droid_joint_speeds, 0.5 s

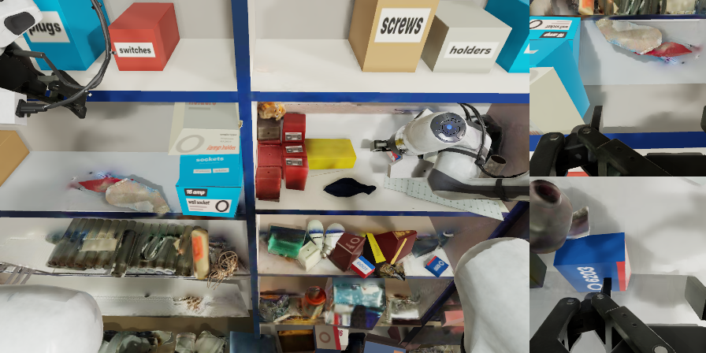R joints 107 -74 -117 -111 -129 151 65, 697 -375 387, 68 3 -73, -4 100 0, 69. L joints 2 -63 8 -161 6 127 5, 349 365 736, 47 2 -88, 0 100 2, 88. Camera -110 -2 1035, 72 2 -69, 2 -100 0

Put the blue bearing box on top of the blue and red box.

[-0.02, 0.06, -0.01, -0.02, 0.09, 0.05, -0.07, 0.21, 0.00, 0.00, 0.00, 0.00, 0.00, 0.00, 0.00, 0.00]
